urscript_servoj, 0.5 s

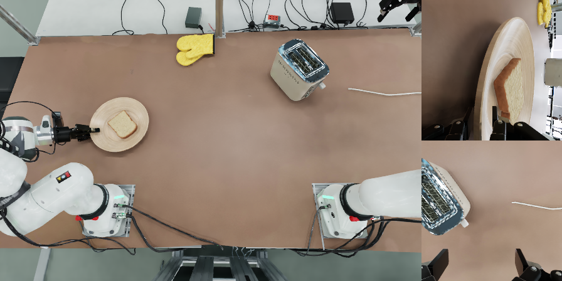R joints -1 6 -4 -88 -1 90 -2, 574 -580 424, -6 -3 -100, -5 -100 3, 88. L joints 40 27 9 -140 -57 110 78, 335 632 29, 28 -81 -51, 18 -47 86, 29. Camera -23 27 935, 32 3 -95, 0 -100 -3
servoj([-0.0143, 0.1101, -0.0730, -1.5359, -0.0196, 1.5782, -0.0311]) # right
rq_move(2) # right
servoj([0.6958, 0.4775, 0.1540, -2.4352, -1.0033, 1.9275, 1.3681]) # left
rq_move(173) # left

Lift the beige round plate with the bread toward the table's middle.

rq_move(0) # right
servoj([0.7002, 0.4779, 0.1558, -2.4340, -1.0024, 1.9231, 1.3740]) # left
rq_move(254) # left
